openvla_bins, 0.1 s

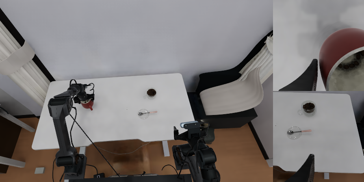R 254 190 818, -7 -29 95, 99 -13 4, 100. L -385 78 1203, 0 44 90, 98 -16 8, 91. Camera 1139, -2 -54 -84

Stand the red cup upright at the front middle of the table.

128 128 128 128 128 128 255 139 134 125 127 130 131 130
